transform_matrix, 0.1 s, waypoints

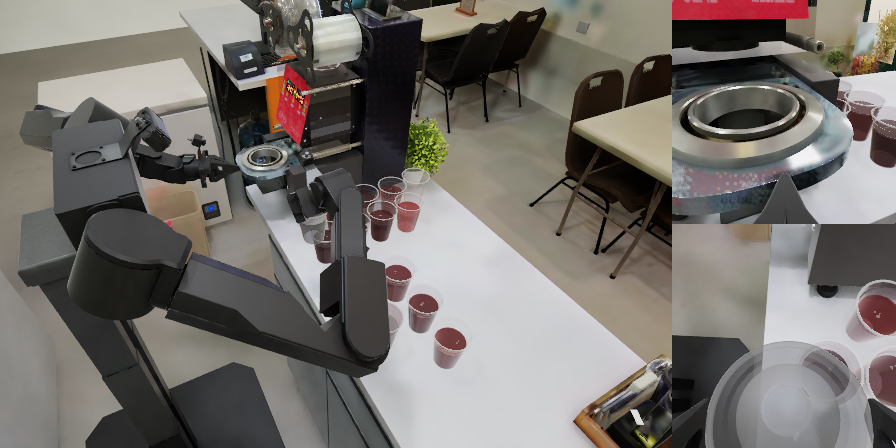R 386 25 239, -1 65 -76, 100 4 2, 87. L 290 340 188, 93 -36 -6, -36 -93 0, 0. Camera 69 -706 882, 35 66 -66, 89 -46 0
right matrix: -0.042 0.999 -0.008 0.386 0.758 0.037 0.651 0.025 0.651 0.021 -0.759 0.239; gripper: 0.087
left matrix: 0.053 -0.359 0.932 0.290 -0.017 -0.933 -0.359 0.340 0.998 0.003 -0.056 0.188; gripper: 0.000

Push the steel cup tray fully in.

right matrix: -0.044 0.999 -0.027 0.387 0.747 0.051 0.662 0.002 0.663 0.009 -0.749 0.241; gripper: 0.084
left matrix: 0.052 -0.359 0.932 0.301 -0.021 -0.933 -0.359 0.341 0.998 -0.001 -0.056 0.190
